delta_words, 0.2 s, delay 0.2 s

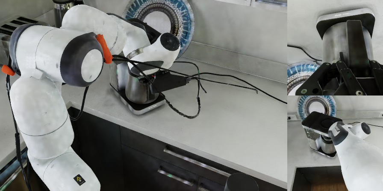R 24 744 1017, -17 85 50, -93 3 -37, 37. Camera 909, 0 63 78, 100 0 0

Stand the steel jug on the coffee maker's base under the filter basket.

R right 2 up 4 near 10 tipaway 0 open 21
